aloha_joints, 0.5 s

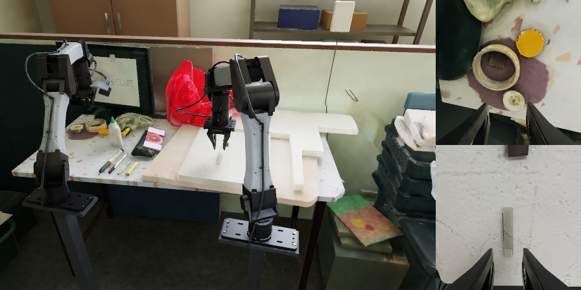R joints 32 103 83 -69 -1 27, 282 -134 102, 0 1 -100, 7 -100 -1, 31. L joints 20 135 136 -86 0 89, 444 467 126, 8 3 -100, -93 -35 -8, 40. Camera -603 -332 630, 84 19 -50, 23 -97 1
[0.341, 2.357, 2.372, -1.503, -0.002, 1.553, 0.40, 0.554, 1.805, 1.448, -1.211, -0.012, 0.478, 0.31]

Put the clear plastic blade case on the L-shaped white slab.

[0.341, 2.357, 2.372, -1.503, -0.002, 1.553, 0.40, 0.557, 1.814, 1.409, -1.181, -0.005, 0.480, 0.31]
